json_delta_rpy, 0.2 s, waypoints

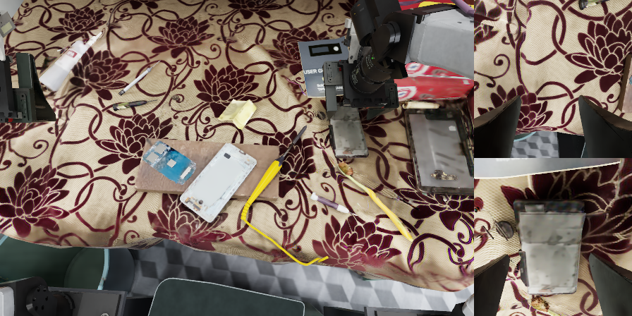R 417 -210 38, 29 1 -96, 6 -100 1, 86. L 313 380 161, 56 1 -83, 1 -100 0, 61. Camera 54 -1 558, 43 5 -90, 5 -100 -3

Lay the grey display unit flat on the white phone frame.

{"right": {"position": {"x": 0.6, "y": -0.5, "z": -14.8}, "rotation": {"roll": -0.3, "pitch": -0.5, "yaw": 0.1}, "grip": 1.00}, "left": {"position": {"x": -0.4, "y": -0.3, "z": -0.1}, "rotation": {"roll": -0.4, "pitch": -0.1, "yaw": 0.5}, "grip": 0.69}}
